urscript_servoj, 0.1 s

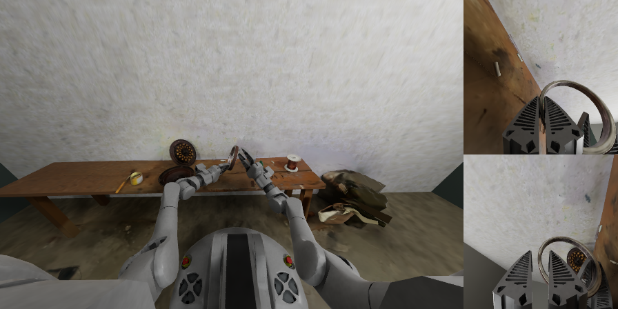R joints -53 12 24 -62 62 -52 40, 548 -37 214, 76 51 40, 25 33 -91, 45. L joints 53 -7 -19 -77 -55 54 -7, 580 51 92, 79 -59 -19, 0 -31 95, 13. Base. Camera -125 22 594, 86 0 -50, 0 -100 -1
servoj([-0.9238, 0.2181, 0.4210, -1.0856, 1.0898, -0.9046, 0.7038]) # right
rq_move(160) # right
servoj([0.9220, -0.1292, -0.3300, -1.3425, -0.9565, 0.9398, -0.1221]) # left
rq_move(227) # left
set_base([0.000, 0.000, 0.0000])

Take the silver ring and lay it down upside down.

servoj([-0.9129, 0.2439, 0.4116, -1.0896, 1.0894, -0.8856, 0.6850]) # right
rq_move(159) # right
rq_move(254) # left
set_base([0.000, 0.000, -0.0001])
